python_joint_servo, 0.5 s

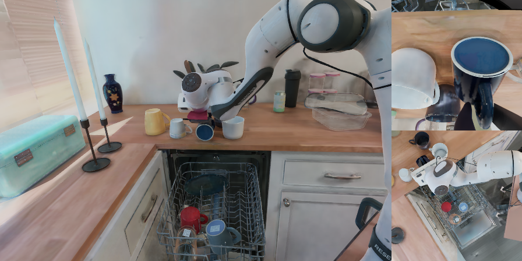R joints 2 24 2 -103 -74 139 -28, 751 -42 101, 53 -57 -63, 74 68 0, 26. Camera -39 569 446, 76 -53 -38, -59 -80 -6
arm.servo_j([0.037, 0.417, 0.043, -1.793, -1.293, 2.425, -0.487])
arm.gripper.move(0.026)

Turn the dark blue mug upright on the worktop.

arm.servo_j([-0.169, 0.453, 0.241, -1.614, -0.582, 2.288, -1.166])
arm.gripper.move(0.027)
